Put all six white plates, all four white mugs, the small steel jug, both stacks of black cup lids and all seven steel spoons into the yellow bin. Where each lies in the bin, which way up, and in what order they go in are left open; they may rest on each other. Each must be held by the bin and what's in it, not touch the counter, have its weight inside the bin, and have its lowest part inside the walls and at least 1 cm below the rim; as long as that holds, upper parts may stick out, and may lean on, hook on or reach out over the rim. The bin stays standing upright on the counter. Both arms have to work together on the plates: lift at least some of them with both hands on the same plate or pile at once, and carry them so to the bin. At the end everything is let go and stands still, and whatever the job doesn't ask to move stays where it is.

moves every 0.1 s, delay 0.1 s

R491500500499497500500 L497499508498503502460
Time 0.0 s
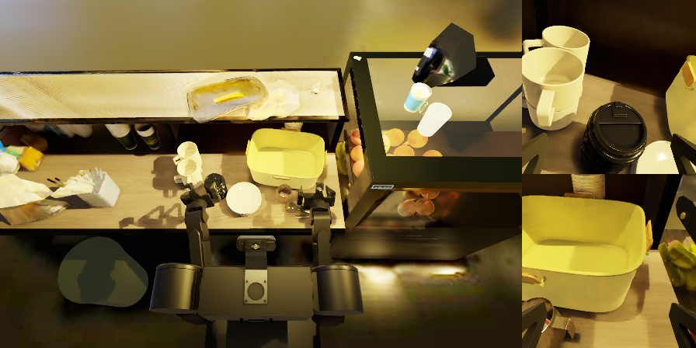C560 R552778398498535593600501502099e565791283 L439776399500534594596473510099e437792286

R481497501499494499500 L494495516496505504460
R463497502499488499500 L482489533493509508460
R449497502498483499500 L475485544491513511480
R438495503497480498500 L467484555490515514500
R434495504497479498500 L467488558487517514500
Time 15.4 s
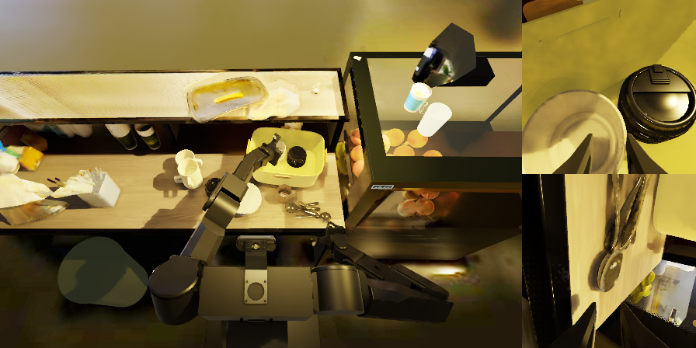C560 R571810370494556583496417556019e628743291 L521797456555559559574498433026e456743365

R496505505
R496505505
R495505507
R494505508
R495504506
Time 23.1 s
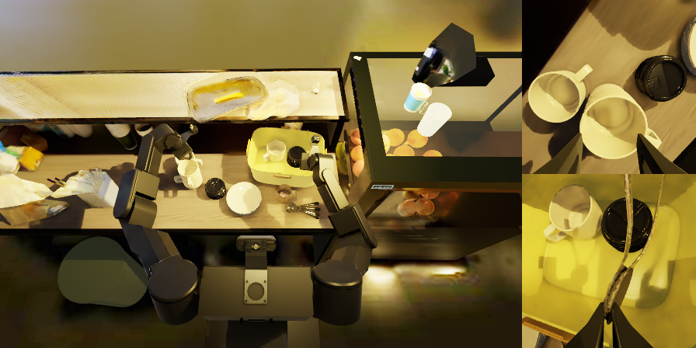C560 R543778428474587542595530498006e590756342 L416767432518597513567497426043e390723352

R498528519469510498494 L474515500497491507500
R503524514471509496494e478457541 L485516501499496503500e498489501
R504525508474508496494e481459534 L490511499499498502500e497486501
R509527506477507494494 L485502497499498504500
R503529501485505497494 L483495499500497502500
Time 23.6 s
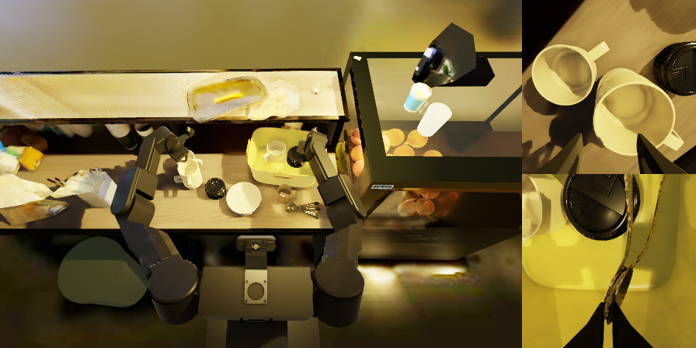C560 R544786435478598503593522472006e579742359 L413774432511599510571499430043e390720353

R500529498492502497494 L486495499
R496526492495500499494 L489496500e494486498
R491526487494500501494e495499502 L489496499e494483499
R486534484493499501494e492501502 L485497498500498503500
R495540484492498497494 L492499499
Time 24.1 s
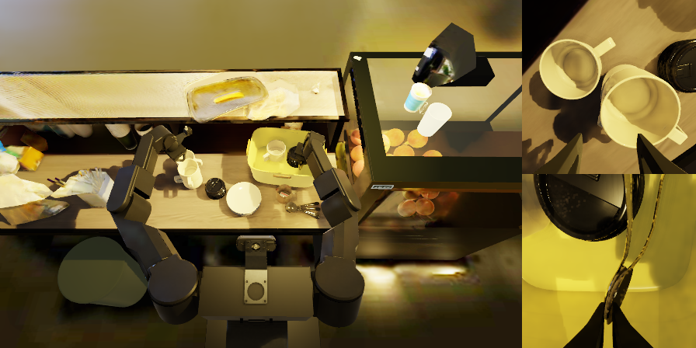C560 R541794434476597496593522469006e575738363 L411773432511599511572500431043e389716353

R496538486492501499494
R492536486492501500494 L503501501
R493528487494500500494 L502501500e500490502
R497521488495500499494 Le500490502
R499512489496500499516 L495498500
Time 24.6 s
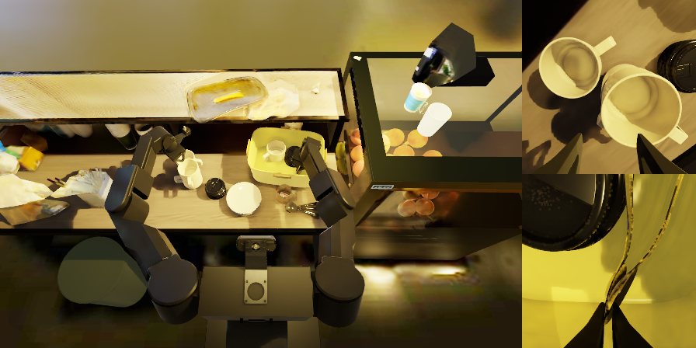C560 R540802432476597491593519468006e571738364 L411773432512599510573499431043e388715352

R499507490496500499516 L496498500
R498507491497499499512e502498501 L498499500
R497507494e501497501
R504506497500498496500
R504502500
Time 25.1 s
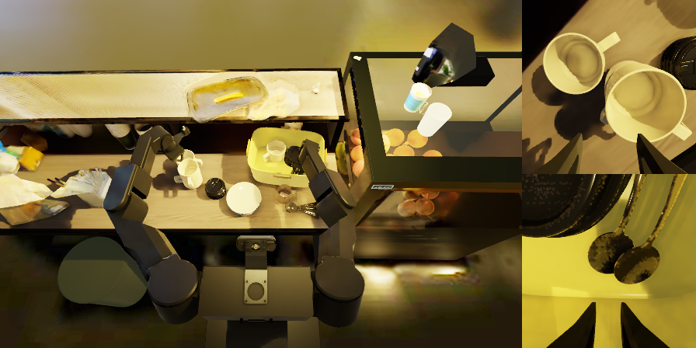C560 R538804429475596486592519467020e570738364 L409773432510599511573500432043e388714352

R503502499
R502503499
R502503499
R502502499
R501502499
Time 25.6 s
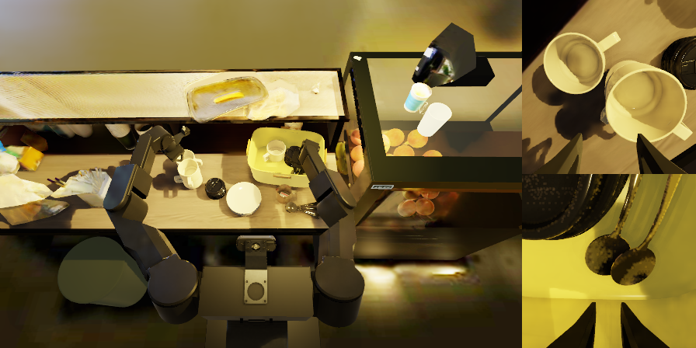C560 R539804429477596487593518467020e571738364 L409773432510599510573500432043e388713352

R501502499
R501502499
hold
R502492500
R502483501
R493474505504498500500
R482467508508496499500
R458466508514490499500e499487506
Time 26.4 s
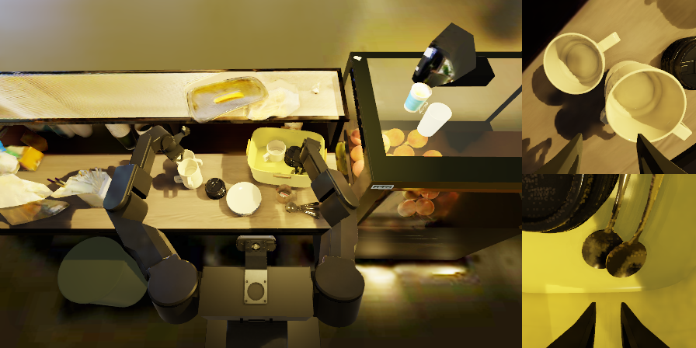C560 R538798429479597489593516467020e573737364 L410773432511599511573499432043e388713352

R443469508518487499500e492489507
R438469500518483498500
R436470496518482499500
R430468488518479501540
R432468482517477502540
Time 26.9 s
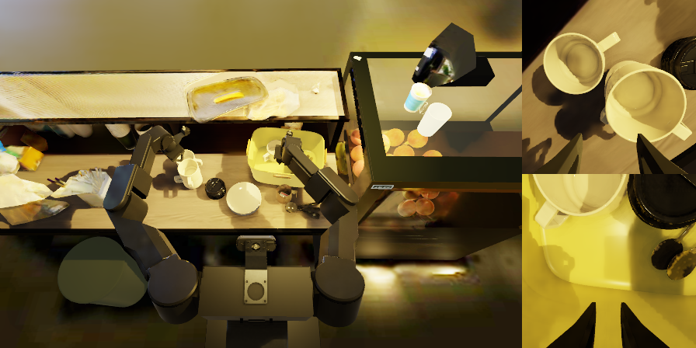C560 R515785431483597516598518496034e571735365 L410773432511599511573499432043e388713352

R438471478517476502540
R440475476516477502540e491495504
R437482472515476502535e486497504
R435486471514474501518
R436489474515475503505
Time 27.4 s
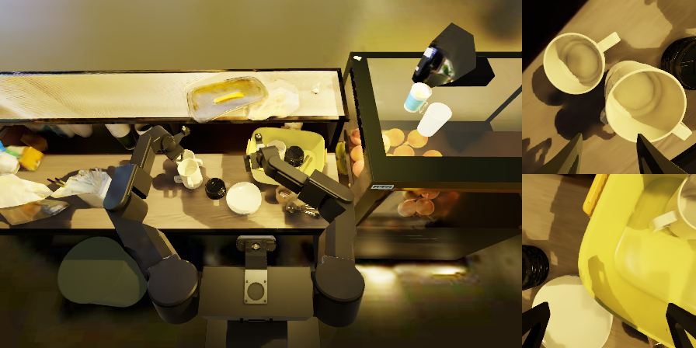C560 R489775423473590535592513538098e567735366 L410773432511599511573499432043e388713352

R439499473514475503500
R443512474512476504500
R445526472510476504500
R450537475508477504500
R456541482507480505500e477523491
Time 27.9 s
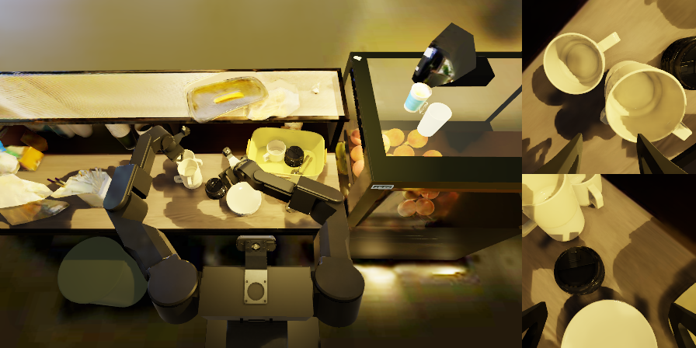C560 R463777413451577540567505574098e559738366 L410773432511599511573499432043e388713352

R468541492505486503500e477520492
R473541494502491502500
R481530501501496501500
R487523502
R493514501
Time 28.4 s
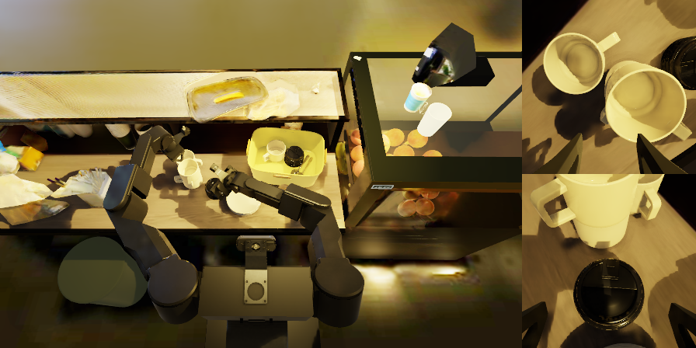C560 R449793411438570536551500586098e550745364 L410773432511599511573499432043e388713352

R495508498
R495503496
R494502495
R495502495
R497502497
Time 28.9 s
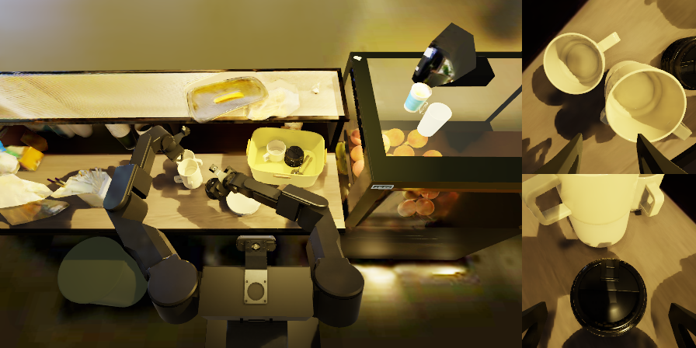C560 R448795411439571535551501586098e548745364 L410773432511599511573499432043e388713352

R499501500
hold
hold
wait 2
R496509502500499499500
R492519504
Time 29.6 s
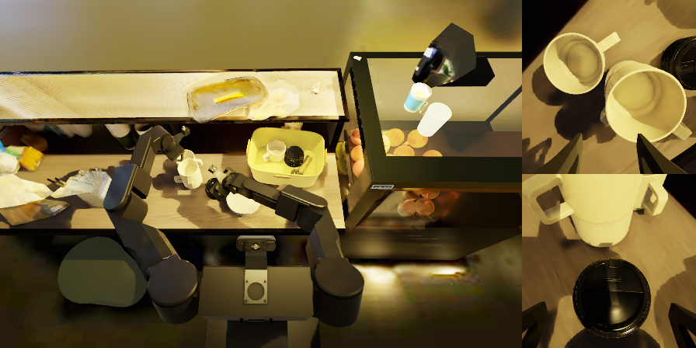C560 R447796411438570535550501587098e545746363 L410773432511599511573499432043e388713352

R490530507499501498500
R490535509499501497500
R494532508499501497500
R499525507499502498500
R504515506
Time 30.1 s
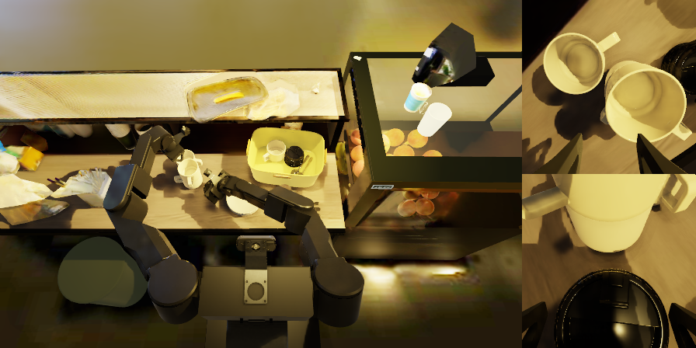C560 R441808413438571534549501587098e535746362 L410773432511599511573499432043e388713352

R505509504
R502501501500500499486
R501497500500500499486
R500496500500500500492
R501496501500500500493
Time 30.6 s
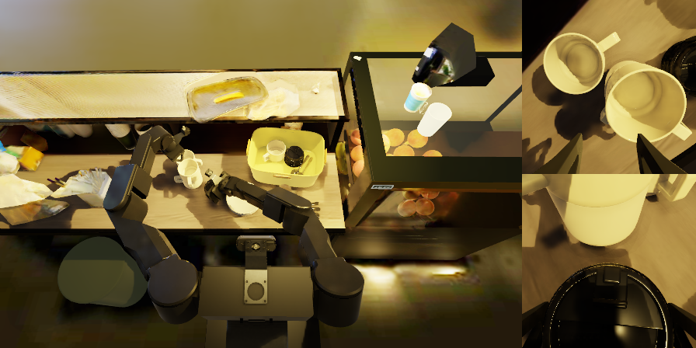C560 R442810414440572534550501586093e534746362 L410773432511599511573499432043e388713352

R501494501500500500493
R501492501
R501485502
R501479502
R501476503
